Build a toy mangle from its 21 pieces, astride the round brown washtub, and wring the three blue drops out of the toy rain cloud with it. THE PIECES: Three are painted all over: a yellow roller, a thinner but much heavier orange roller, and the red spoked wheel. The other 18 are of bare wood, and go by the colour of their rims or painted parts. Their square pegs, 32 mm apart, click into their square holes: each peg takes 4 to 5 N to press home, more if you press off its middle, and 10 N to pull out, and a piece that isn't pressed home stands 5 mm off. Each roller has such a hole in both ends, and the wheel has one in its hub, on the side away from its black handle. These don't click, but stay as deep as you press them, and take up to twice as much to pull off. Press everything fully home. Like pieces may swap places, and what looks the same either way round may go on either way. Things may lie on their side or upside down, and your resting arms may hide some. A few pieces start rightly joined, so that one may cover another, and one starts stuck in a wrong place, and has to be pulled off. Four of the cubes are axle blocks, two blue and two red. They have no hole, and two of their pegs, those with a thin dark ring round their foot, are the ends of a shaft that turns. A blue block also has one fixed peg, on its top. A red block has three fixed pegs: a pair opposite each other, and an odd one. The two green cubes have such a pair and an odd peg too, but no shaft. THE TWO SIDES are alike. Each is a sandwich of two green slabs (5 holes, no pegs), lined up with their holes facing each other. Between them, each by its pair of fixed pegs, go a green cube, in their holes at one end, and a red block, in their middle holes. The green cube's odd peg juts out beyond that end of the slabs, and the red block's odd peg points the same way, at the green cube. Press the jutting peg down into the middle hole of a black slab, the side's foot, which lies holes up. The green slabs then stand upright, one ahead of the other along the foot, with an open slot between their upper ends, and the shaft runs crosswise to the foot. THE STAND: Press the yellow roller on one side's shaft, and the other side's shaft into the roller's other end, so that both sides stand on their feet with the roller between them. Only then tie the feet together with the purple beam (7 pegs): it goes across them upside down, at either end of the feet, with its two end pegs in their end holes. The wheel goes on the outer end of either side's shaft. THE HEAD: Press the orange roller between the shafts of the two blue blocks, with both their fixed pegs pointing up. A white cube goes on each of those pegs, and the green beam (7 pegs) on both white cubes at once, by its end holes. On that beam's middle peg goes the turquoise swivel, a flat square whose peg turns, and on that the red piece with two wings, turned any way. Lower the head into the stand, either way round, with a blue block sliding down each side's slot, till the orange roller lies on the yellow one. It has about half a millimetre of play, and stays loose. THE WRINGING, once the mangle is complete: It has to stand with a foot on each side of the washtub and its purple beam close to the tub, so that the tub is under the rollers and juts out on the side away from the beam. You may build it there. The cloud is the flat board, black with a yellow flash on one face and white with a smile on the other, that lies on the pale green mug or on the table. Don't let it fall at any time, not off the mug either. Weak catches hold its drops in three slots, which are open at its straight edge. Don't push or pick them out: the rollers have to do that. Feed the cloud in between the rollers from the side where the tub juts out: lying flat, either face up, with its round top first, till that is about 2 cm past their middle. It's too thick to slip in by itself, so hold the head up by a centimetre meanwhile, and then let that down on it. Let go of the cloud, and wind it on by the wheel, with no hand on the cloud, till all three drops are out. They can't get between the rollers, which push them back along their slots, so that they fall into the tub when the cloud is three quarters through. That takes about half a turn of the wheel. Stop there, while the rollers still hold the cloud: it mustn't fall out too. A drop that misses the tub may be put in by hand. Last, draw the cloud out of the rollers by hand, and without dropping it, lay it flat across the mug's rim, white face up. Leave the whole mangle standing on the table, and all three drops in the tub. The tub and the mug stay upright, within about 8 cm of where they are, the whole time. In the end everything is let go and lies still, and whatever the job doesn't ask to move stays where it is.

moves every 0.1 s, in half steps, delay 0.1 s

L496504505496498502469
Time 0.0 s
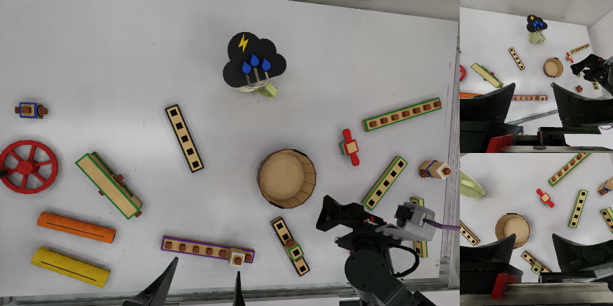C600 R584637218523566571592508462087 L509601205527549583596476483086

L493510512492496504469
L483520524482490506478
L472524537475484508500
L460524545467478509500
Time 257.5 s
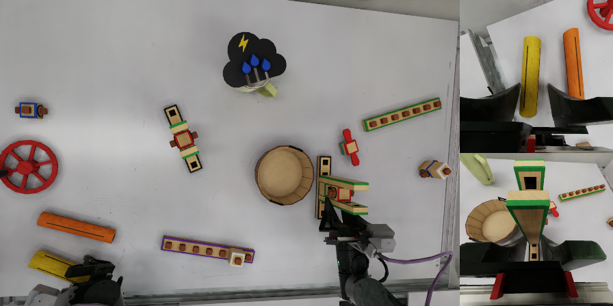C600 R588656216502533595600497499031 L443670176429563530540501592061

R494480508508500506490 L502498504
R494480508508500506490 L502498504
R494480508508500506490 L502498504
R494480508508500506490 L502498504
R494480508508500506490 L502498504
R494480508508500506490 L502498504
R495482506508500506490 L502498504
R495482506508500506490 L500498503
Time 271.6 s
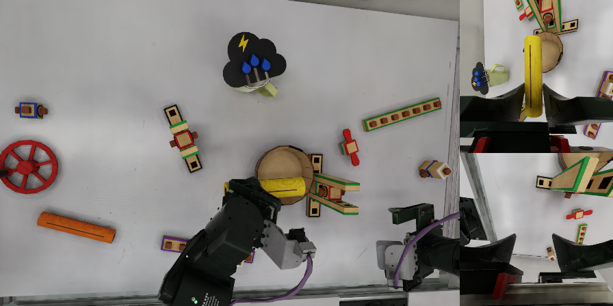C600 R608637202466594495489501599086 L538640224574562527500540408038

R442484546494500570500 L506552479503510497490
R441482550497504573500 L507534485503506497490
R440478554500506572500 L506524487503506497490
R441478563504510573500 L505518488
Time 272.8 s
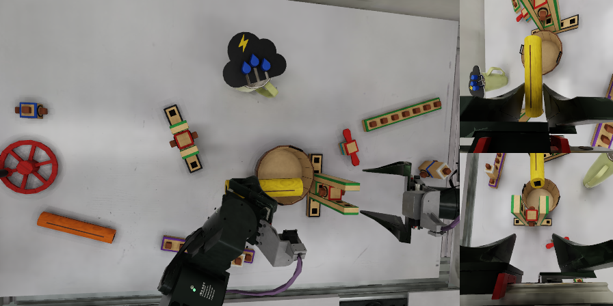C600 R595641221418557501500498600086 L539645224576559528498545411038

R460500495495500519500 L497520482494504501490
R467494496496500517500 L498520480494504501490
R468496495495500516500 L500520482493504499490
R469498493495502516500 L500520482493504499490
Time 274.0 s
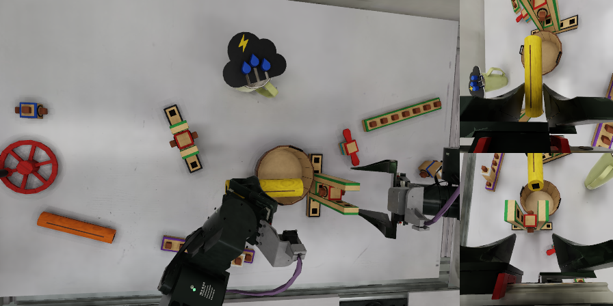C600 R591645222417556501501499600086 L539646224576559527497545411038

R479486488495500516500 L500520482493504502490
R479486488495498516500 L498520480493504502490
R479486488495498516500 L497520482493502502490
R479484488495498516500 L497520482494502501490
R479484488495498516500 L497520482493502502490
R479484488495498516500 L497520482493502502490
R478484489495498516500 L497518482493502502490
R478484489497498516500 L497518482494502501490
R479484491497498516500 L497518482493502502490
R478484489497498516500 L497518482493502502490
R479484488495498516500 L496518483493502502490
R479484488495498516500 L496520483493502502490
R479484488495498516500 L497518482493502502490
R478484489495498516500 L497518482492502501490
R478484489497498516500 L497520482492502501490
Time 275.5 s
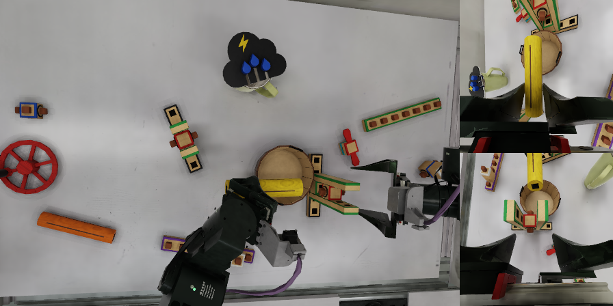C600 R590645222417556501501499600086 L539646224576559527497545411038

R479486491496498515500 L497520482493502502490
R482488490497500513500 L497518482494502501490
R485488490495500512500 L497518482493502502490
R485490490495500512500 L497518482493502502490
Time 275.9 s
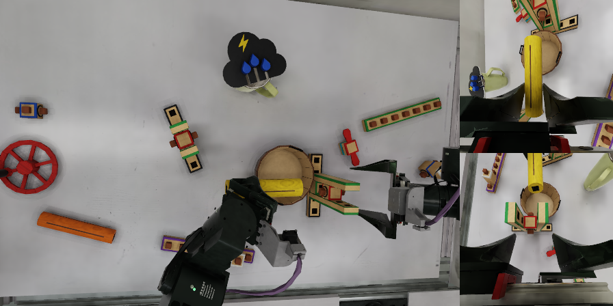C600 R590645222416555501501499600086 L539646224576559527497545411038

R485488490495500512500 L497518482493502502490
R485488490495500512500 L497518482493502502490
R485488490495500512500 L496518483493502502490
R485488490495498512500 L496518483493502502490
R485488490495498512500 L496518483493502502490
R486488491497500510500 L497518482493502502490
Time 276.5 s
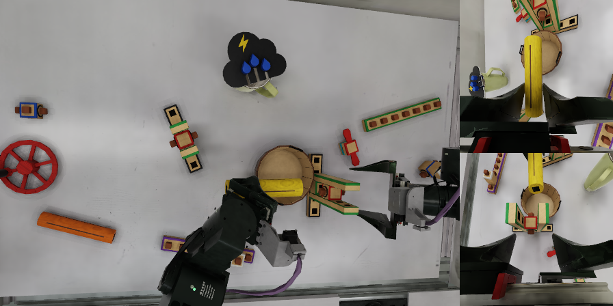C600 R589645222416554501501500600086 L539646224576559527497545411038

R487490494498500509500 L497518482493502502490
R489492494498500509500 L496518483493502502490
R488492493498498509500 L496518483493502502490
R491492492498500509500 L496518483494502501490
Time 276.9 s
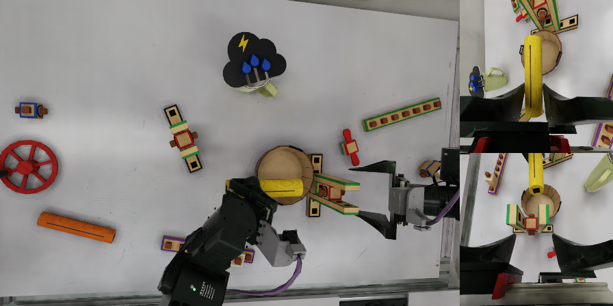C600 R589644222415553501501500600086 L539646224576559527497545411038

R491492492498500509500 L497518482494502501490
R491492492499500507500 L496518483493502502490
R491490495499500507500 L499514486494502501490
R491488498499500507500 L499512486
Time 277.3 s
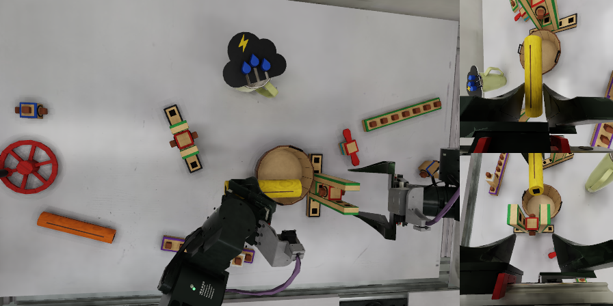C600 R589645221415553500501501600086 L539647223576560527497544410038

R491488498499500507500 L499512486
R491488498499500507500 L499512486
R491488498499500507500 L499512486
R491488498499500507500 L499512486
R491488498499500507500 L499510489
R493490496501500506500 L499506492
R494492498 L501500496
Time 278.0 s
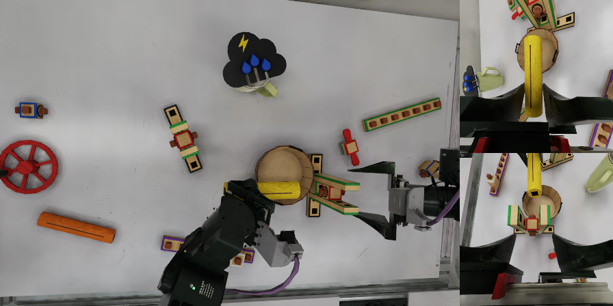C600 R588644221414552500501501600086 L538648222576560526496543410038

R497494497
R497494497
R498496499
R498496499
R498496499
R498496499
R498496499
R498496499
R498496499
R500496497
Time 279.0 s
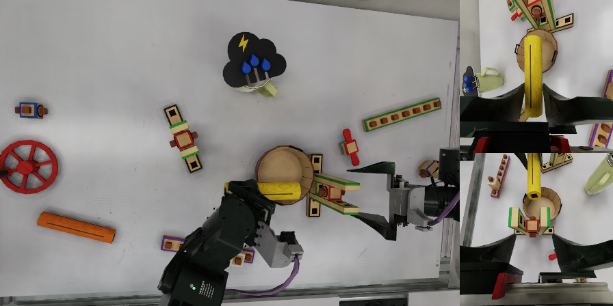C600 R588644221414550500501502600086 L539648222576560525496543410038

R500494500
R500494500
R500494500
R500494500
R500496500
R497498500
R494502498
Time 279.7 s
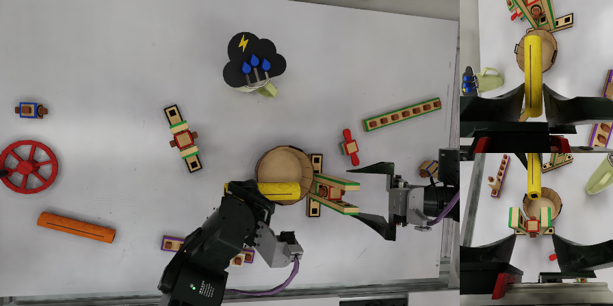C600 R588644221414550500501502600086 L539648222576560525496542409038

R490504497
R488506498
R487506500
R487508503
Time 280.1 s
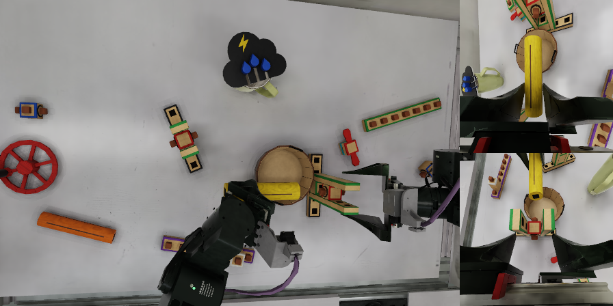C600 R586646220414550499500503600086 L538648222576560525496542409038

R487508503
R488508505506502499500
R488508505506502499500
R488508505506502499500
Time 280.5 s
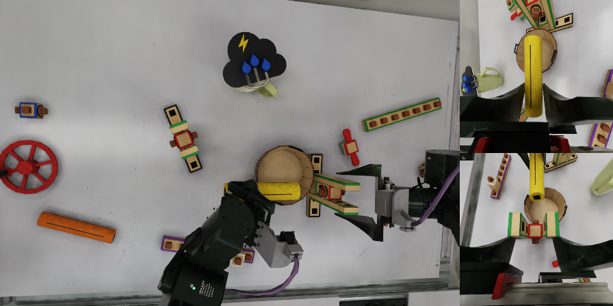C600 R584648219413550499500503600086 L538648222576560525496542409038

R489508507506502499500
R494504508506502499500
R494504508
R492504509
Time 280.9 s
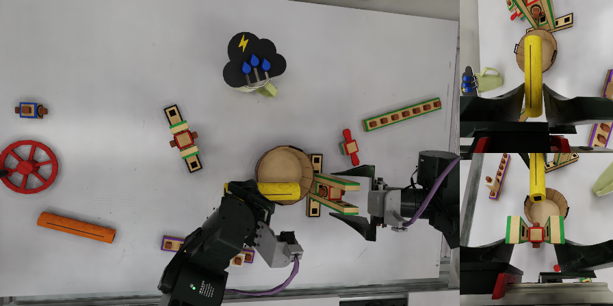C600 R582650219413550499501502600086 L538648222576560525496542409038

R494504508
R494502508
R498500509
R499500507
